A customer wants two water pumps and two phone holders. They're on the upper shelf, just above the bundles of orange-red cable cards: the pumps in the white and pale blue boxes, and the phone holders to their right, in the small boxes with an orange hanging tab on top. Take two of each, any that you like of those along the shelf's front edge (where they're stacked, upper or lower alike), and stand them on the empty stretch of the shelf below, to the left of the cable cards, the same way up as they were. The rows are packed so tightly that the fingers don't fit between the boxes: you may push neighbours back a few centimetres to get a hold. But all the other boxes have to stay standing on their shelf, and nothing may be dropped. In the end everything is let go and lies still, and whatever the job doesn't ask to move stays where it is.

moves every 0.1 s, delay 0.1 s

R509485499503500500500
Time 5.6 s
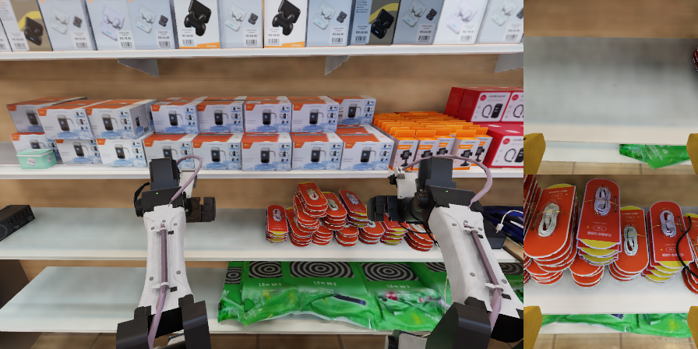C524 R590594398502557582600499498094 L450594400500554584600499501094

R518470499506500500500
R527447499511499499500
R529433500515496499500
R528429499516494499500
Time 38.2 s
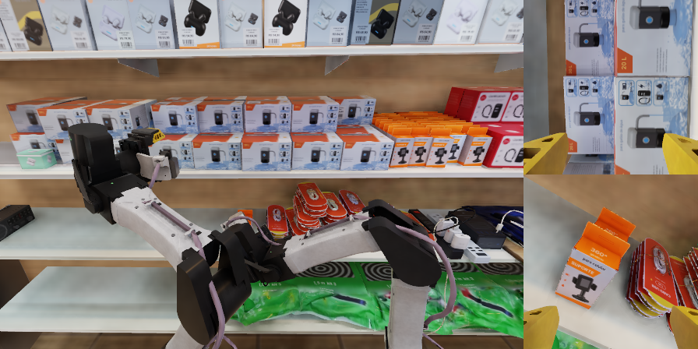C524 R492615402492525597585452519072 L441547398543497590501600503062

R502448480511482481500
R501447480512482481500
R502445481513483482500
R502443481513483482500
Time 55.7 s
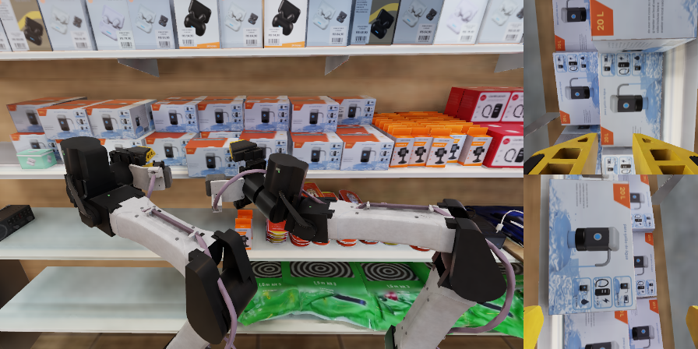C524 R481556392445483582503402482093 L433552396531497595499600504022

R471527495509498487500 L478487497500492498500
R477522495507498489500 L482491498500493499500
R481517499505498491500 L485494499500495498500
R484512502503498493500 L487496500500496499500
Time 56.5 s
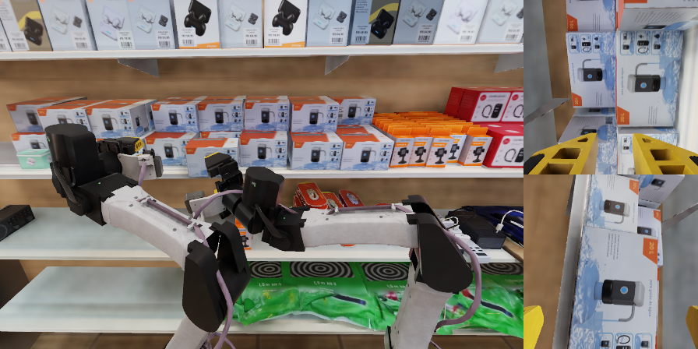C524 R469562392441483579492404474093 L428546395526497596500600503022

R490502507502499497500 L488499500500496499500
R492503507501500497500 L488499500500496499500
R495503507501500497500 L489500500500496499500
R497503505 L490500500500496499500
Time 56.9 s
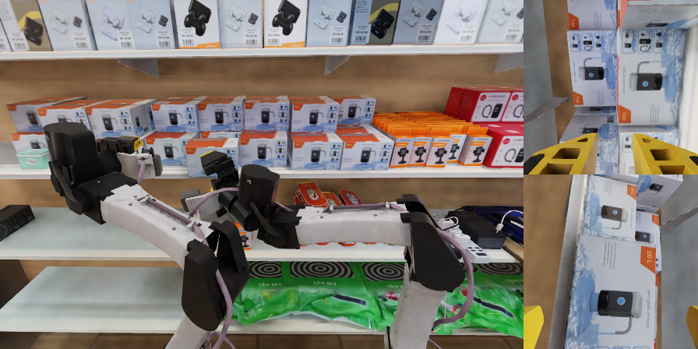C524 R467562392440483578492404473093 L428546395526497597500600503022

R498504505 L490500500500496499500
R498504505 L490500500500496499500
R498504505 L491500500500496499500
R498504504 L493500500500497500500
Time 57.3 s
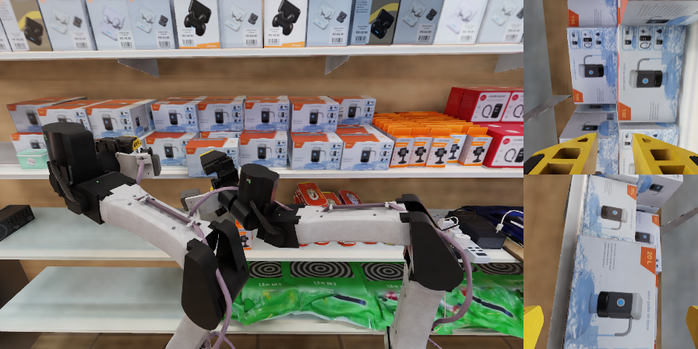C524 R467562393440483578492404473093 L427546395525497597501600503022

R499503502 L495500500
L497500500
L499500500
hold
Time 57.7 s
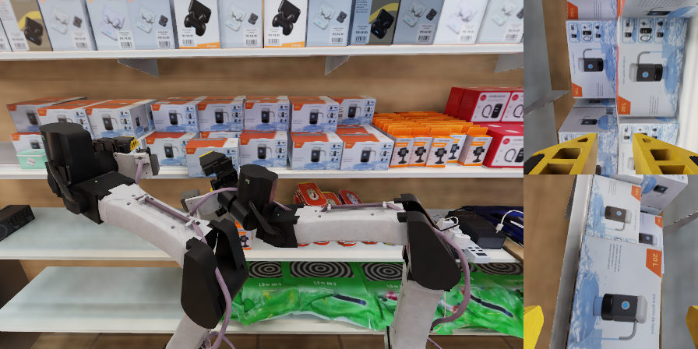C524 R466563394440484578490404473093 L425546395523497597501600503022

hold
hold
hold
R499499511
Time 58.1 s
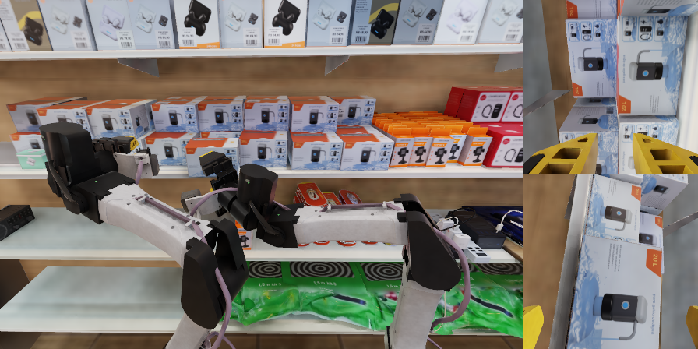C524 R466563394440484578490404473093 L425546395522497597500600503022

R498497522
R498497520
R498495516
R497493512
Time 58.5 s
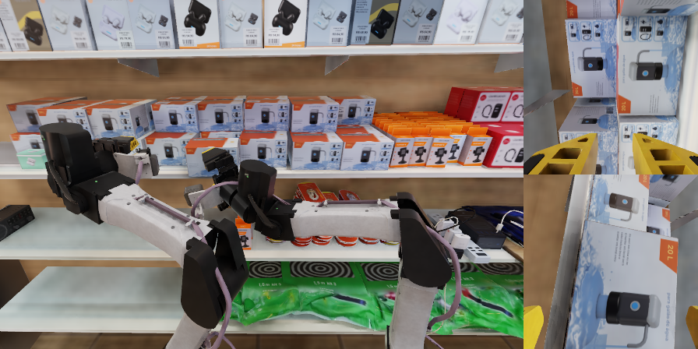C524 R467562400441484579488405473093 L425546395522497597500600503022

R497493511
R498490507496498503500
R498488504492498504500
R500487504487498508500
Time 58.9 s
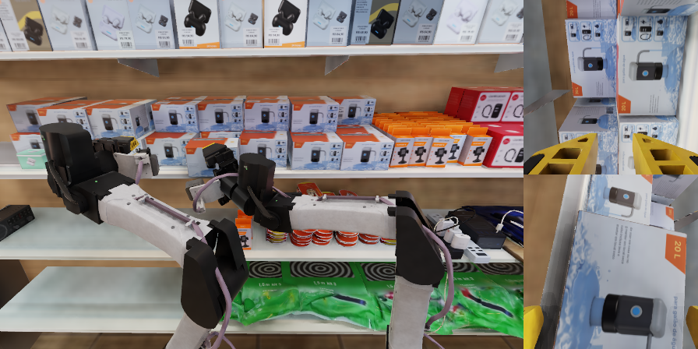C524 R466561404440487579487404474093 L425546395522497597500600503022

R503488506483499511500
R502493505484499511500
R501499504487499510500
R499504503489499508500
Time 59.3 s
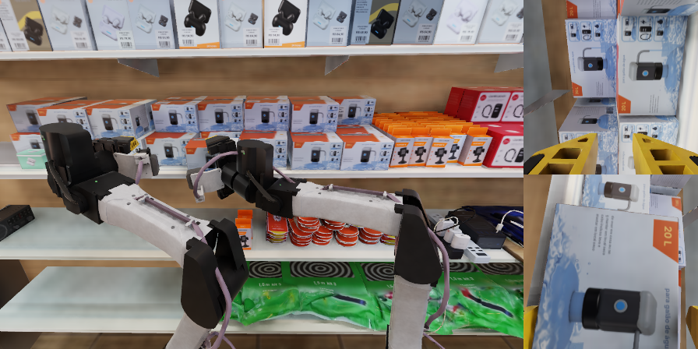C524 R467558406440495580492401487093 L425546395522497597500600503022

R499505502492500506500
R499503501494500505500
R499500501496500504500
R500499501498500503500
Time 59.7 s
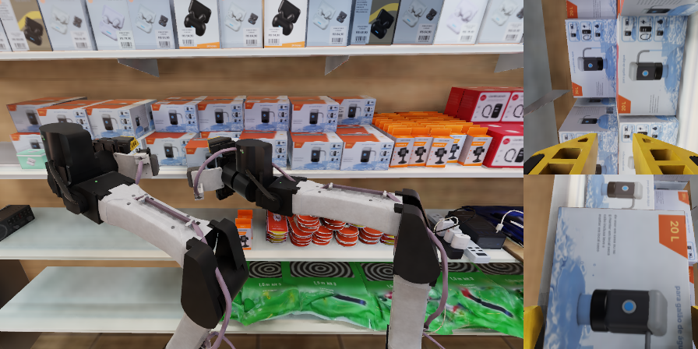C524 R467559406440498580496400494093 L425546395522497597500600503022

R500499500498500503500
hold
hold
hold
